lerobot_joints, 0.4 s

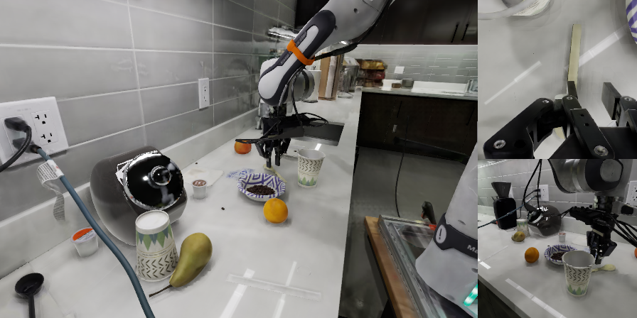R joints -33 18 -2 -123 0 135 14, 441 -308 47, -9 7 -99, 75 66 -2, 34. Camera 360 492 404, 23 -89 -40, -96 -26 2
{"j1.pos": -32.8, "j2.pos": 17.7, "j3.pos": -2.4, "j4.pos": -123.5, "j5.pos": 0.4, "j6.pos": 135.4, "j7.pos": 14.0, "grip.pos": 38}

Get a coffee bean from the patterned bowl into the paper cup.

{"j1.pos": -28.6, "j2.pos": 16.0, "j3.pos": 1.5, "j4.pos": -118.7, "j5.pos": 1.7, "j6.pos": 119.6, "j7.pos": 13.5, "grip.pos": 38}
